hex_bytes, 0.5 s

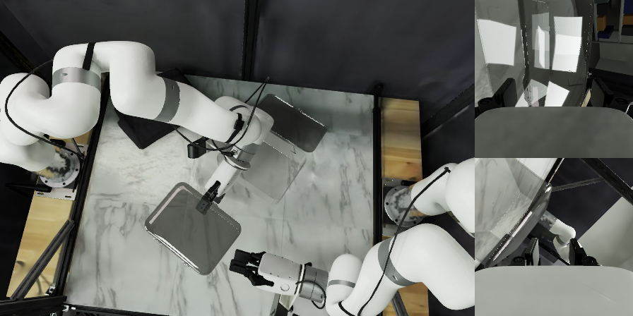R 14 994 33, -95 10 29, -25 -80 -55, 40. L -67 1032 180, -50 58 -65, -35 -82 -46, 87. Camera 1153, 1 95 30, 100 -2 0

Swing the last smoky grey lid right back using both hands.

8008008008008008008BD80285884E800800800017
